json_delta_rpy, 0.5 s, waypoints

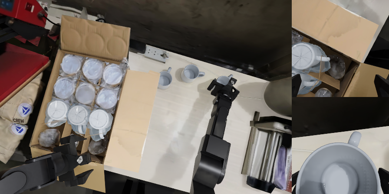R 682 -330 76, 75 -14 -64, -19 -98 -1, 99. L 231 189 456, 24 -44 -86, -88 -47 0, 99. Camera 375 20 1127, 13 4 -99, 24 -97 0

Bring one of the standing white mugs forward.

{"right": {"position": {"x": -0.6, "y": 1.9, "z": -2.5}, "rotation": {"roll": -0.1, "pitch": 0.1, "yaw": 0.6}, "grip": 0.68}, "left": {"position": {"x": -0.2, "y": 0.0, "z": 0.1}}}
